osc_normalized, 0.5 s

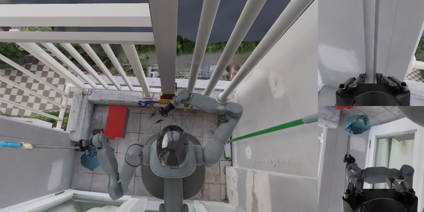R 239 151 515, -61 78 -15, -77 -63 -12, 51. L 24 757 425, -20 85 -49, 97 25 3, 23. Camera -11 6 1834, 26 7 -96, 4 -100 -7

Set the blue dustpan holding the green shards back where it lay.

[0.000, 0.000, 0.000, 0.000, 0.000, 0.000, -0.07, 0.002, 0.002, -0.410, 0.004, 0.002, -0.003, 1.00]
